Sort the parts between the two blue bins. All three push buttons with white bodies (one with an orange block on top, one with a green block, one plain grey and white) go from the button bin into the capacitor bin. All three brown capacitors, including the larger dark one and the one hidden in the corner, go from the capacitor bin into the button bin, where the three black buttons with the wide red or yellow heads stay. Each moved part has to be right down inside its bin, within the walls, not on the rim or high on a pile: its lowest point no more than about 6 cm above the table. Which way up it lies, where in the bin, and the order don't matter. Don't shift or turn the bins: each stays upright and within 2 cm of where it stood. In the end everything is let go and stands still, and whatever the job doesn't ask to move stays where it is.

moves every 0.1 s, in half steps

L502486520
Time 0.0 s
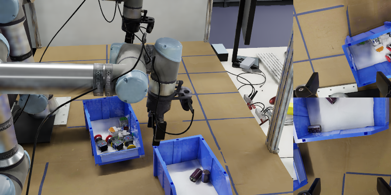C531 R505673472488599502515504401087 L481661599489599502493502400088

L506454575
L505412643
L494376700
L490394672
L476392675
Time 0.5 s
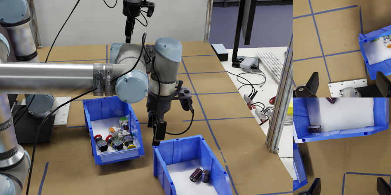C531 R505673472488599502515504401087 L481650616489599502493502400088

L473410642
L478436603
L483458565
L491478535
L495488518
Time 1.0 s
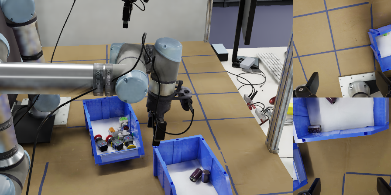C531 R505673472488599502515504401087 L478640633489599502493502400088

L497494508
L500498504
hold
hold
R501504512498498500500
R500518546496494496500
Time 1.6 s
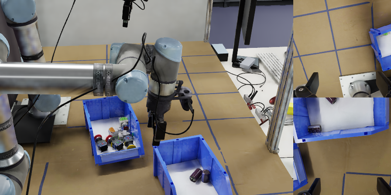C531 R505673472488599502515504401087 L478639634489599502493502400088

R498538596493488491500
R489560658489482483500
R471584718486474477500
R471570686489478481500
R444580724490474475500
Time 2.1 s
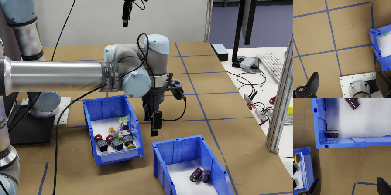C531 R503682495496600496524497403087 L478639634489599502493502400088

R412588754492472471500
R421572708494478475500
R387580734496476472500
R410560669500482480500
R378566693502478476500
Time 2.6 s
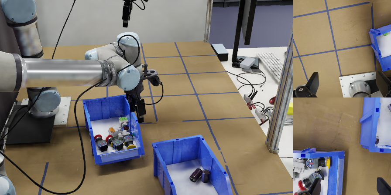C531 R492692525509599493534490407087 L478639634489599502493502400088

R349570703504476474500
R373556662504482478500
R357556661506482478500
R363550638508484481500
R381542611507486485500
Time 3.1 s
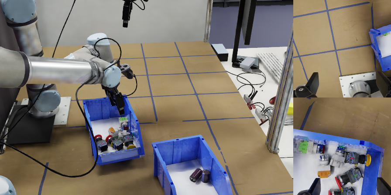C531 R471702553522598497543488411087 L478639634489599502493502400088

R414530577505490490500
R444518546504494494500
R470510524
R485506511
R494504506
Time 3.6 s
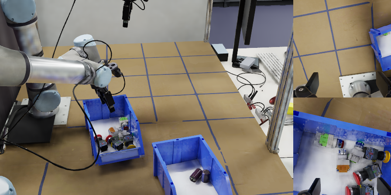C531 R462704560525597500546488412087 L478639634489599502493502400088

R496504502
hold
hold
hold
hold
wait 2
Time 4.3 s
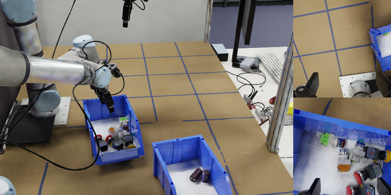C531 R462705560525597500546488412087 L478639634489599502493502400088

R502510498500500504462
R504522498499500508462
R504534498501502514462
R504542496501502516490
R504544496501502518475
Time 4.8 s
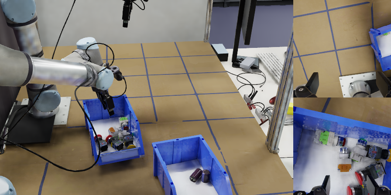C531 R462708560522598500546490412060 L478639634489599502493502400088

R504546496503502518489
R504548496503502518500
R504548496503502518500
R504548496503504518500
R504548498503504518500
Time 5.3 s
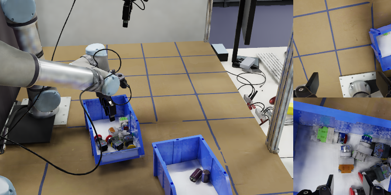C531 R463715560512599501545496411049 L478639634489599502493502400088

R504548498501504518500
R504548498501502518500
R504548498501502516500
R504546498501502514500
R504546500501502512500
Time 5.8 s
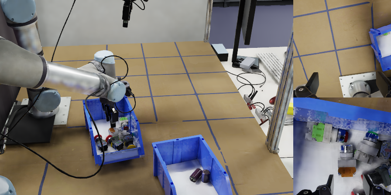C531 R463723559503600501544500410049 L478639634489599502493502400088

R502546500501502508500
R502546500
R500548500
R500548500
R500548502
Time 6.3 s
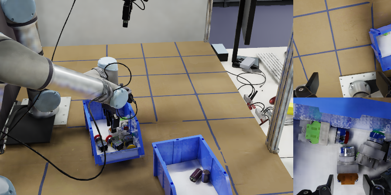C531 R463729559500600502543502410049 L478639634489599502493502400088

R500546502
R500544502
R500532502500498500460
R500522500500498500460
R500512500500498500460
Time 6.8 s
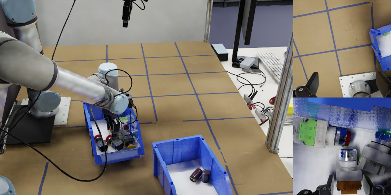C531 R463735559500600502544502410043 L478639634489599502493502400088

R500506500
R500502500500500500464
R500502500500500500463
R500500500500500500463
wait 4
R500490500
R500480500
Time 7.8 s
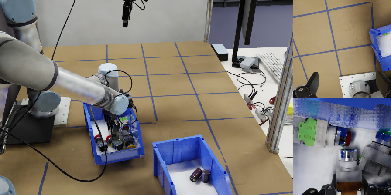C531 R463736559500600502544502410037 L478639634489599502493502400088

R502458498
R502438498
R517402487
R530374472
R546354455
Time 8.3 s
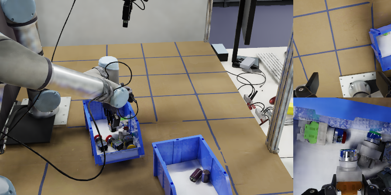C531 R465726558500600501544501410037 L478639634489599502493502400088

R557342442
R548374454
R544386455
R541398459
R530424470
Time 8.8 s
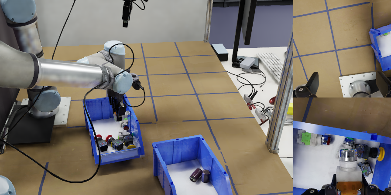C531 R472707550500600501544501410037 L478639634489599502493502400088

R522446480
R513466489
R506480494
R504490498
hold
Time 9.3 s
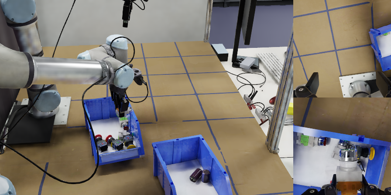C531 R474702548500600502544502410037 L478639634489599502493502400088

hold
R498504502
R498506502
R498506502
R498506502
R496506500
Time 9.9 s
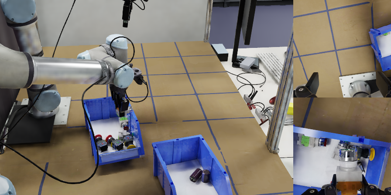C531 R474701548500600502544502410037 L478639634489599502493502400088

R498504500
hold
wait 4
R513498493
R542498475500498500490
R588496449500494500490
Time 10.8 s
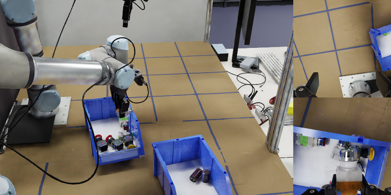C531 R474702548500600502544502410037 L478639634489599502493502400088

R640496411500490500490
R685496370500488500490
R718496329502484500490
R678496356502488500490
R686496326502486500490
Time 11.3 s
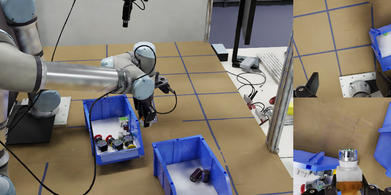C531 R501702529499600502550502413037 L478639634489599502493502400088

R686496300500484500490
R647496337500488500490
R651496311500486500490
R643496297500486500490
R637496286500486498490
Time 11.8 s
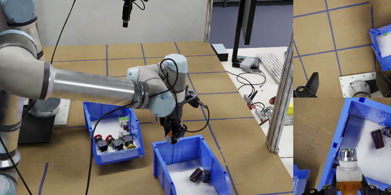C531 R525701501499600502556502417037 L478639634489599502493502400088

R619496297500488498490
R589498337500490498490
R557498388500494500490
R533498434
R517498465
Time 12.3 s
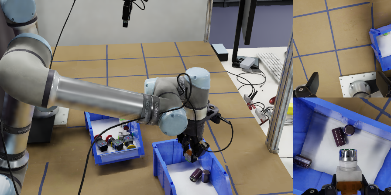C531 R537701480499600502559502420037 L478639634489599502493502400088

R509498485
R505498492
R504498496
hold
hold
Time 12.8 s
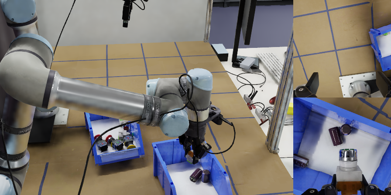C531 R538701478499600502560502420037 L478639634489599502493502400088

hold
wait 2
R515544489
R545636461
R566726431
R557708436
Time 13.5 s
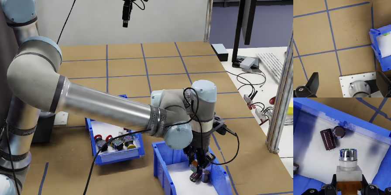C531 R543713474499600502560502420037 L478639634489599502493502400088

R545702435
R526638456
R512590471
R505550484
R501526492
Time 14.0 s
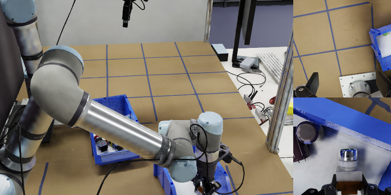C531 R548733468499600502560502420037 L478639634489599502493502400088

R498514496
R498508498
R498504498
hold
hold
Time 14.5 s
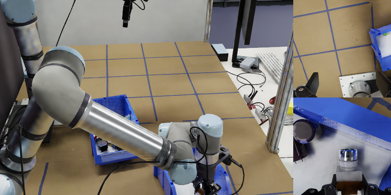C531 R548735467499600502560502420037 L478639634489599502493502400088

hold
R500498502500500500514
R500496502500500500513
R500488500500500500513
R500478500500500500513
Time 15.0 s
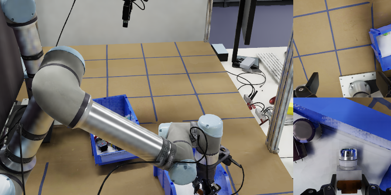C531 R547735467499600502560502420044 L478639634489599502493502400088

R502456502500498498510
R502436504
R493414538498486494500
R482398569497476488500
R474388602495464484493
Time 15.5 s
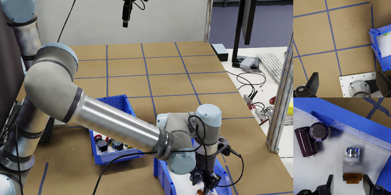C531 R546725471501600501563501423050 L478639634489599502493502400088

R468382624493456481493
R466392622493456481493
R467404614493460483490
R477430582495472488500
R486454553497482492500
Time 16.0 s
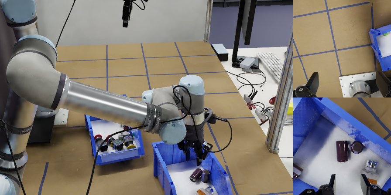C531 R542711487509600499577493437041 L478639634489599502493502400088

R494472530498490494500
R497484514498494496500
R499490508
R502494504
hold
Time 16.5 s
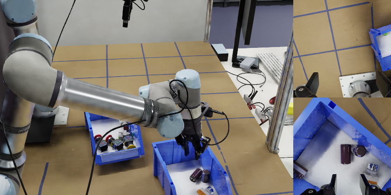C531 R541708490511599499579490440040 L478639634489599502493502400088

hold
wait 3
R500514498502502502506
R502526498502502502506
R502536498502504502506
R504546498502504502506
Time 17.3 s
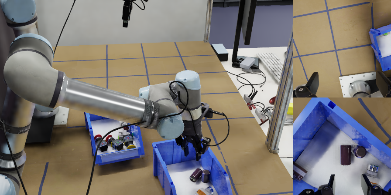C531 R541709490511599499579490440044 L478639634489599502493502400088

R504550498
R504552498
R504552498
R504552498500504500500
R504552498
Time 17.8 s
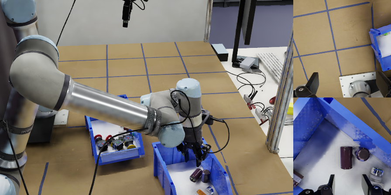C531 R542717490511599500579491439045 L478639634489599502493502400088

R504552498
R504552498502504502500
R504552498
R504552498
R504550498
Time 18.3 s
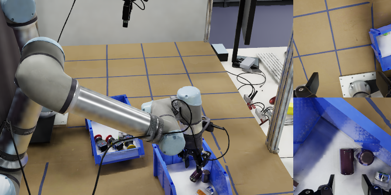C531 R543724490511599500578491438045 L478639634489599502493502400088

R504550498
R504550498
R504552498
R504552498
R504548498
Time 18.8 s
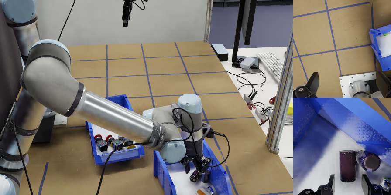C531 R544731490511599500577492437045 L478639634489599502493502400088

R504544500
R502532500500500500460
R500522500500500500460
R500514500500500500460
R500510500
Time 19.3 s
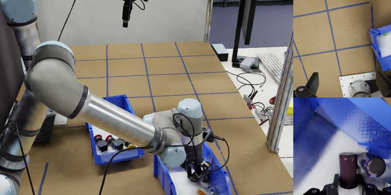C531 R544735490511599500577492437030 L478639634489599502493502400088

R498508500500500500468
R498506498500500502472
R498504498500500502472
R498502500500500502472
hold
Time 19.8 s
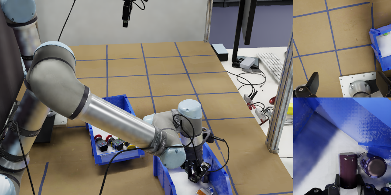C531 R544736490511599500577492437028 L478639634489599502493502400088

hold
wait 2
R498490500
R498480500
R494458500
R494438502
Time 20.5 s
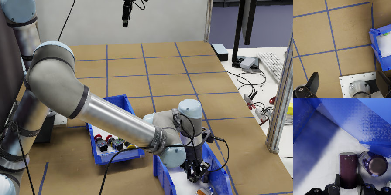C531 R543735490510600500578492437028 L478639634489599502493502400088

R476404518
R457378535
R436362553
R421354566
R435386555
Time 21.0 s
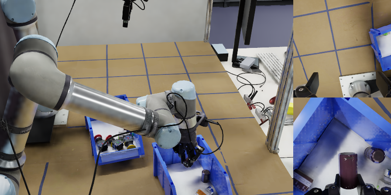C531 R536719495510600500578493437028 L478639634489599502493502400088

R429384561
R425380564
R440404551
R457428537
R474454522
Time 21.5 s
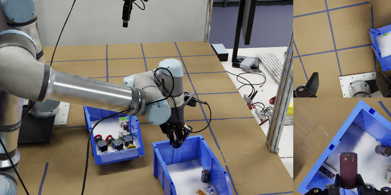C531 R527704503510600500578492437028 L478639634489599502493502400088

R487472511
R496482506
R498488502
R502494500
hold
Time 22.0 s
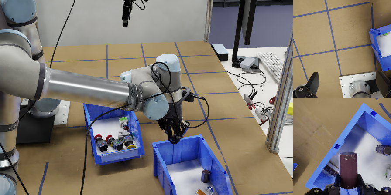C531 R525701504510599500577492437028 L478639634489599502493502400088

hold
R502504498
R502504498
R502504498
R500504498
R500504500
R498504500
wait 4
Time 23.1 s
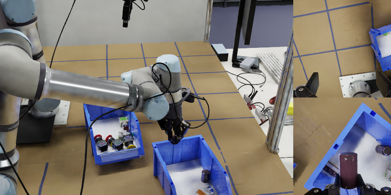C531 R526702504510599500577492437028 L478639634489599502493502400088

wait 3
R498498506
R489498517500506500490
R473498536502512500490
R455498559502520500490
R435498581504526500490
R414498599504532500490
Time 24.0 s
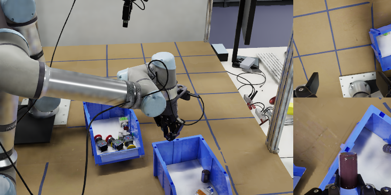C531 R522702509510599500574493433028 L478639634489599502493502400088

R394498616506538502490
R378498627506544502490
R361498631506548504490
R349498632506550504490
R339498630506552504490
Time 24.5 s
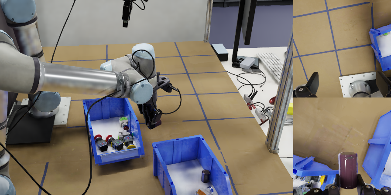C531 R502702529509600501556496417028 L478639634489599502493502400088

R334498623506552504490
R332498615506552502490
R335498603504550502490
R344498590504548502490
R357498577502542502490
